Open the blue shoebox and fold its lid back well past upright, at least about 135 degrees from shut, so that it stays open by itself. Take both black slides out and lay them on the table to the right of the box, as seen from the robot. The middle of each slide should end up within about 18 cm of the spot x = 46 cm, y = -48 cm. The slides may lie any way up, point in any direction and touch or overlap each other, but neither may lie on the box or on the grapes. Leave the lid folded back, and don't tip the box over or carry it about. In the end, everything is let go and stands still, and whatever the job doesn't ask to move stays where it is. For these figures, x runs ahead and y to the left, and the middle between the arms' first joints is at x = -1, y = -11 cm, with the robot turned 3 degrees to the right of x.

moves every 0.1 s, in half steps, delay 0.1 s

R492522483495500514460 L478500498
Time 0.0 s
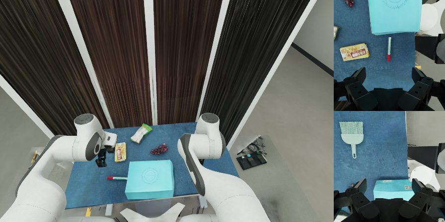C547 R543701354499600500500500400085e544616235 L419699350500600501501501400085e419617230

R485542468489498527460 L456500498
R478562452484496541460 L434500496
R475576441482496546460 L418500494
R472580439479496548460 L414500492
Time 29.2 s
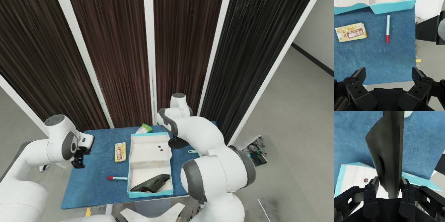C547 R517720398499599486540488409040e537614297 L392699348500600501501501400085e419617232

R577496578516496503490
R575498577516498505490
R575500579516498505490
R575502581516498505490
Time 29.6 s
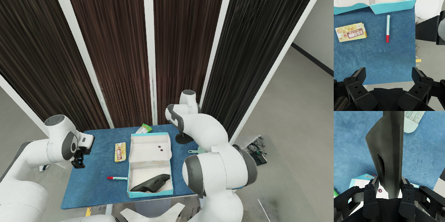C547 R529718407497600491540493409040e539615300 L392699348500600501501501400085e419617232

R575502581516498505490
R565526572516498505490
R556552566514496503490
R545566554512496501490
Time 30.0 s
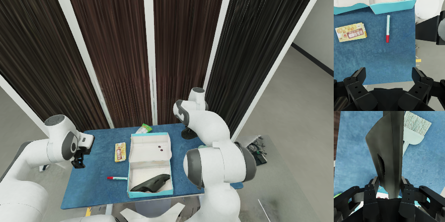C547 R540719416494600496540499408040e540617305 L392699348500600501501501400085e419617232

R528584541510496501490
R515592530508496499490
R508596523508496499490
R502594516508496499490
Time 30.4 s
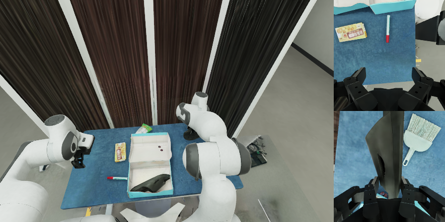C547 R544731420493600497540500408040e540621312 L392699348500600501501501400085e419617232

R503586512508496499490
R501574508508498499490
R503558506508498499490
R503542506508496499490
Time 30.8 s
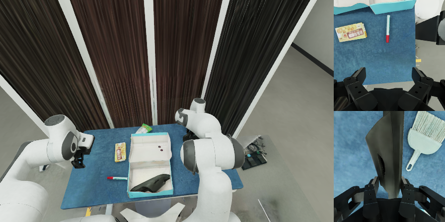C547 R544745421493600496540500408040e539625318 L392699348500600501501501400085e419617232

R503532506510496499490
R503524506510496499490
R504520504510496499490
R504520504508496499490
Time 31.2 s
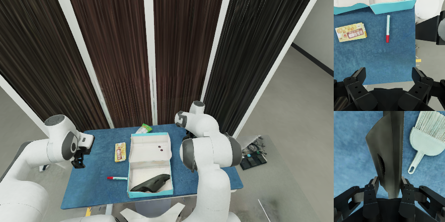C547 R544750421493600497540500408040e539627321 L392699348500600501501501400085e419617232

R504520504508496499490
R504520504508498499490
R504518504508498499490
R504512504510496499490
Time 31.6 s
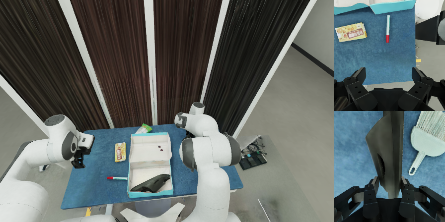C547 R544753421493600496540499408040e539628322 L392699348500600501501501400085e419617232

R502506504510496499490
R502502504510496499490
R502500504508496499490
R504500504508496499490
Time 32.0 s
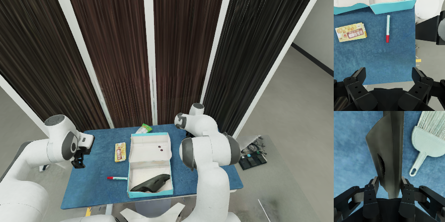C547 R544754421493600497540500408040e539629323 L392699348500600501501501400085e419617232

R504500504508496499490
R504500504508498499490
R504500504508498499490
R504500504508498499490
R504500504508496499490
R504500504508496499490
R502500502506496499490
R502498500506498499490
R502498500506498499490
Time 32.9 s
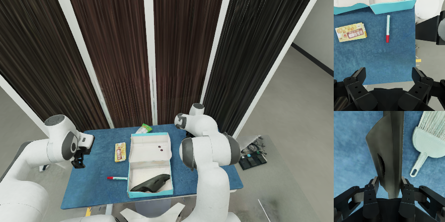C547 R544754422493600498540501408040e539629323 L392699348500600501501501400085e419617232

R502498500506498499535
R502498500506498499535
R502498500506498499535
R500498498504498500528
